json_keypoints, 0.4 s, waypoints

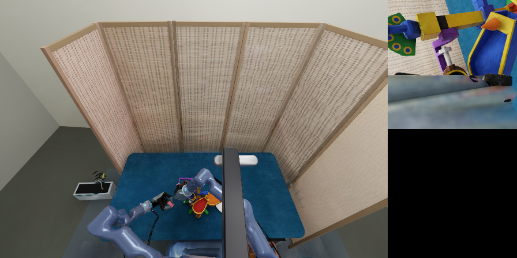R 421 148 290, 87 -22 -44, -37 29 -88, 34, tips -33 84 130, -32 138 133, -28 83 92, -42 84 79, -72 97 93. L 335 244 198, -28 -95 -15, 89 -20 -41, 21, tips 17 83 122, 14 127 125, 15 85 84, 29 85 71, 58 99 87. Camera -56 73 1302, 70 4 -72, 5 -100 0
{"right": {"points": [317.0, 175.1, 342.2, 431.5, 140.5, 313.5, 411.4, 156.0, 265.7], "thumb": [-33.3, 84.1, 129.7], "index": [-32.5, 138.1, 132.6], "middle": [-27.8, 83.4, 92.0], "ring": [-41.9, 84.1, 78.6], "little": [-71.6, 97.5, 92.6]}, "left": {"points": [369.3, 357.2, 215.9, 353.3, 239.4, 189.6, 317.1, 247.7, 206.2], "thumb": [16.6, 83.3, 122.4], "index": [13.8, 127.3, 124.7], "middle": [14.9, 84.8, 84.3], "ring": [29.2, 85.0, 71.1], "little": [57.9, 98.8, 87.3]}}

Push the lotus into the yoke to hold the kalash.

{"right": {"points": [316.9, 175.1, 342.3, 425.0, 145.4, 298.4, 417.6, 151.1, 280.7], "thumb": [-33.3, 83.9, 129.8], "index": [-32.4, 137.8, 132.5]}, "left": {"points": [374.9, 366.7, 227.7, 380.2, 246.4, 229.5, 364.6, 247.6, 241.9], "thumb": [16.8, 82.5, 122.9], "index": [13.7, 126.9, 124.6], "little": [57.8, 98.7, 87.2]}}
